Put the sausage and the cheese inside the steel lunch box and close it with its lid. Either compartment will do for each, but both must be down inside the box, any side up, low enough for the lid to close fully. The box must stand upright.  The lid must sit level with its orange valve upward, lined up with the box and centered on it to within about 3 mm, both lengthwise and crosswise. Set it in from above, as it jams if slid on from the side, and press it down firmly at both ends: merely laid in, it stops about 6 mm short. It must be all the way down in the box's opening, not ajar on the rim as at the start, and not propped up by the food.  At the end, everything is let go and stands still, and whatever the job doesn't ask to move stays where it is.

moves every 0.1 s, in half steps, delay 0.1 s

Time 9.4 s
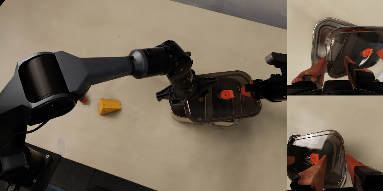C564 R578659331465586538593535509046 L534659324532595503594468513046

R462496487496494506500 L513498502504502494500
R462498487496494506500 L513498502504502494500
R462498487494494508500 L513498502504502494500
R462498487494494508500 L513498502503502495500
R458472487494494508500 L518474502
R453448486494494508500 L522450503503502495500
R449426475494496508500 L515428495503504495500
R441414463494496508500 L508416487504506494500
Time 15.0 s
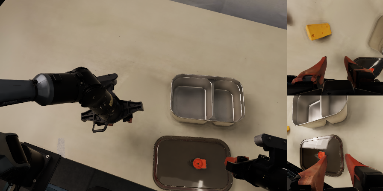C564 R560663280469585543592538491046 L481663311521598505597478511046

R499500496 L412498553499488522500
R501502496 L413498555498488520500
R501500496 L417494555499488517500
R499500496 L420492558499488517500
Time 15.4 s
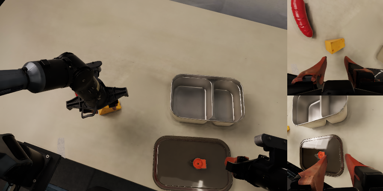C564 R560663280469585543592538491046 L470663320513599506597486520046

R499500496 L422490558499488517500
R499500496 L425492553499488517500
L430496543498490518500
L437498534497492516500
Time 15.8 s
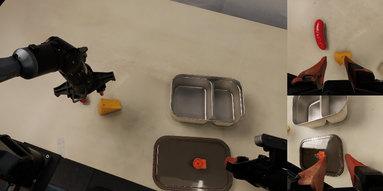C564 R560663280469585543592538491046 L460661330506599509596492527046

L448500526496494514500
L456500519498494511500
L461500515497496509500
L464500512495496510500
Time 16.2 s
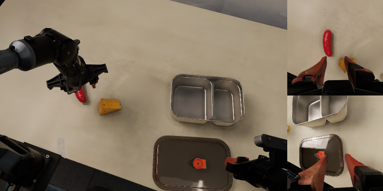C564 R560663280469585543592537491046 L454661336502600510595495531046

L467500509495496510500
L468500506494496508500
L468500506496496508500
L468500506496498508500
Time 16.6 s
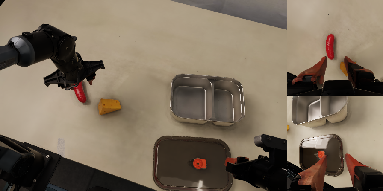C564 R560663280469585542592537491046 L452660338500600509594497533046

L472500503496498508500
L477500499496500508500
L480502496496500508500
L482502496494500506500
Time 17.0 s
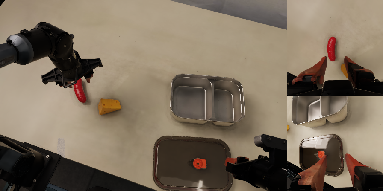C564 R560663280469585542592537491046 L450660340499600510594498534046

L484502495494500506500
L483500493496500506500
L483500493496498506500
L483502493496498506500
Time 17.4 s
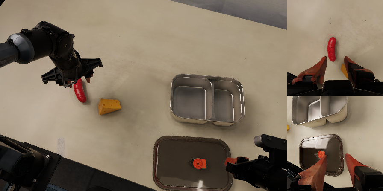C564 R560663280469585542592537491046 L450660340499600510594498534046

L483500493496498506500
L483500493496500506500
L483500493496500506500
L483500493496500506500
L483502493496498506500
L483500493496498506500
L485500494
L486500496
L488500496
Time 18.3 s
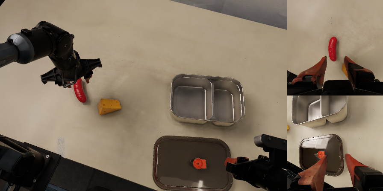C564 R560663280469585542592537491046 L449660339498600509594499533046

L488500496
L488500496
L488500496
L488500496
L491500497
L495500497
hold
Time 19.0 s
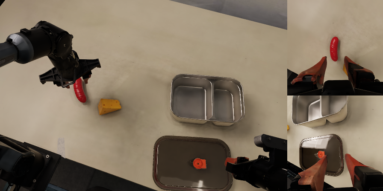C564 R560663280469585542592537491046 L448660339496600508594501534046

hold
hold
L497522505500506500513
L495542510500512500513
L497542509500512500507
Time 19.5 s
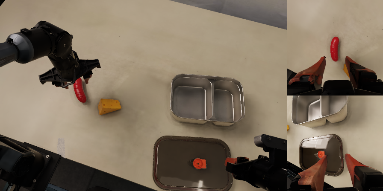C564 R560663280469585542592537491046 L448661339496600507594501533055

L499544509500508500500
L498542507
L497540505
L499532503
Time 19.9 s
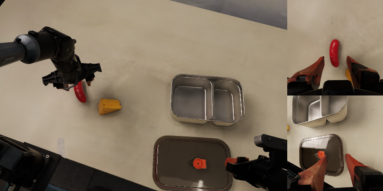C564 R560663280469585542592537491046 L447668341496600507595502530058

L499528503
L498526501
L498526501
L499524498
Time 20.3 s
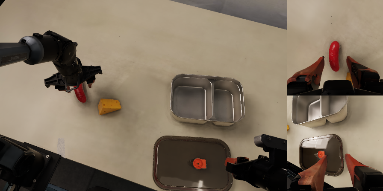C564 R560663280469585542592537491046 L447672341496600507595502530058

L499524498
L499524498
L499518498
L499512498
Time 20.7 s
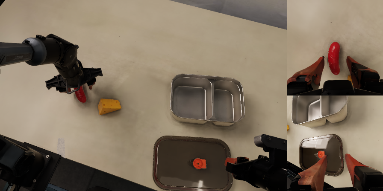C564 R560663280469585542592537491046 L447674341496600507596502529058

L499508498
L499508498
L499506498
L499504498
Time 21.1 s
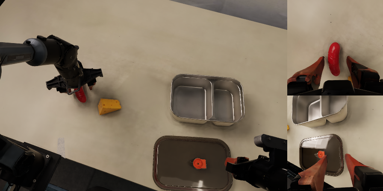C564 R560663280469585542592537491046 L447675341496600507596502529058

L499504498
L499504498
L499504498
L499504498
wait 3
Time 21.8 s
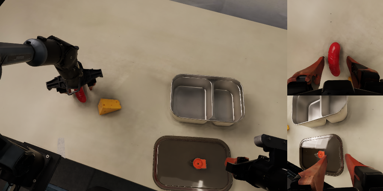C564 R560663280469585542592537491046 L447676341496600507596502529058

hold
L500500500500502500460
L500500500500502500460
L500500500500502500460
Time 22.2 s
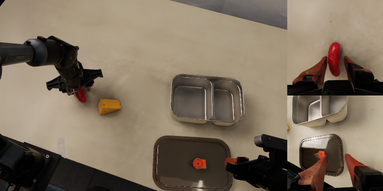C564 R560663280469585542592537491046 L447676341496600507596502529036

L500500500500500500472
L500500500500500500474
L500500500500500500474
L500500500500500500474
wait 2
L510478499500502500490
L522454497500506500490
L541418497500510500490
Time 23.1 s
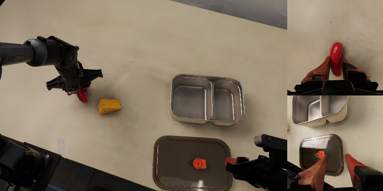C564 R560663280469585542592537491046 L447675341496600507596502528026

L559392495501514497490
L585394488501516496490
L602404483501516496490
L607434479500512494490
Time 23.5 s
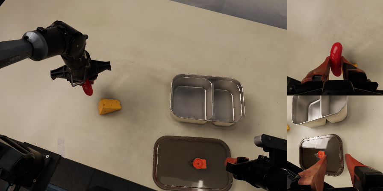C564 R560663280469585542592537491046 L457661341496600509598502518026

L600458479501508491490
L594478479499506490490
L566488484497504492490
L569492485498504494490
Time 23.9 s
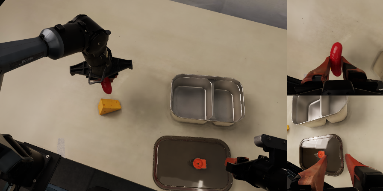C564 R560663280469585542592537491046 L472655339501599510599498511026

L577492485500504494490
L591494482499506492490
L567492486500502494490
L569492485499502492490
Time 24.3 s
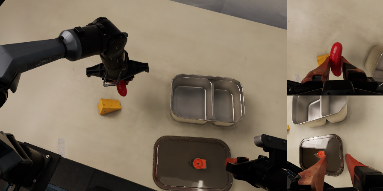C564 R560663280469585542592537491046 L484655337503599511600496507026

L577492485499504492490
L592492484499506492490
L569492485500504494490
L568492483500504494490
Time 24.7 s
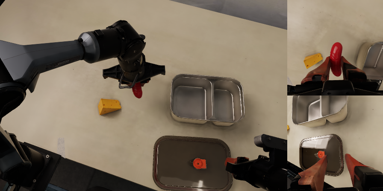C564 R560663280469585542592537491046 L495656336506599512600493503026

L576492483499504492490
L590492480499506492490
L566492482498504494490
L568492481498504494490
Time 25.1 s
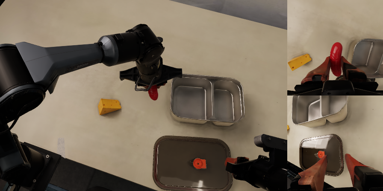C564 R560663280469585542592537491046 L507656335510599513600490499026

L576492481497506492490
L590490478499508492490
L565490480498504494490
L561490480498504494490
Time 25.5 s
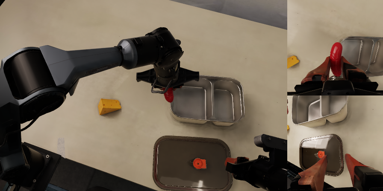C564 R560663280469585542592537491046 L518657333513598513599488494026

L559490482498504494490
L561490481498504494490
L554490480498504494490
L544490481496502495490
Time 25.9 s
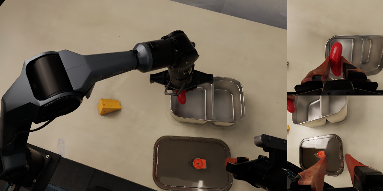C564 R560663280469585542592537491046 L527657332515598513599486491026

L537488483
L531488485497500497490
L527488485
L527488485499502496490
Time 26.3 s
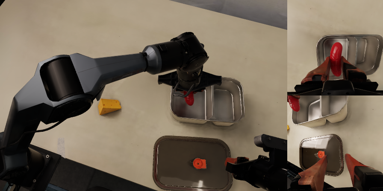C564 R560663280469585542592537491046 L533658332516598513598485490026

L525488485
L525486485
L521486487
L515486487
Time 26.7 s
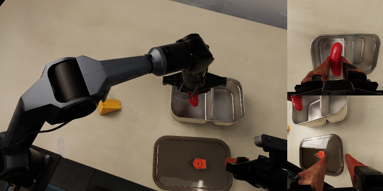C564 R560663280469585542592537491046 L536658331517598513598484489026

L509488489
L507488489
L507486489
L507486489
L507486489
L507486489
L507486489
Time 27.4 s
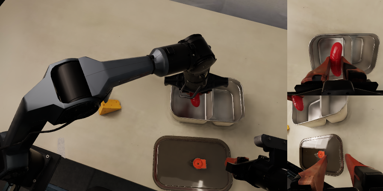C564 R560663280469585542592537491046 L537658331517598512598484489026

L506490492
L503492495
L501496497
L501496497
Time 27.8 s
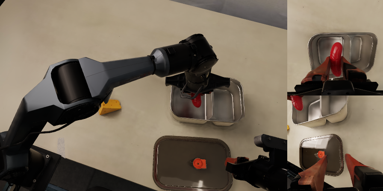C564 R560663280469585542592537491046 L537657330517598512598484489026

L501496497
L501496497
L501496497
L501496497
L502496499
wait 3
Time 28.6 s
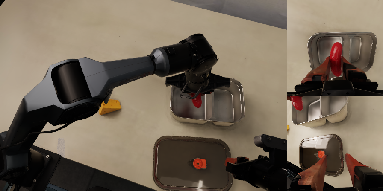C564 R560663280469585542592537491046 L537657330518598512598484489026

hold
L499516498499502503490
L499536496497504505490
L497552497496504508490
L497564497495504510490
L497552499496504508490
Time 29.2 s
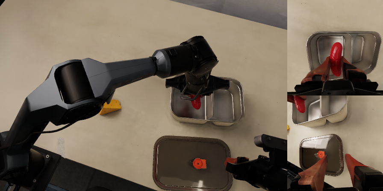C564 R560663280469585542592537491046 L537660329515598510598486490026

L500548500498504507490
L501540502
L503540501499502504490
L503532501
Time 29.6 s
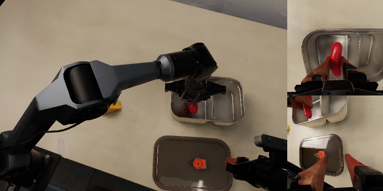C564 R560663280469585542592537491046 L536667329511599508599489490026

L501530502
L503526501
L503526501501502502490
L499530503
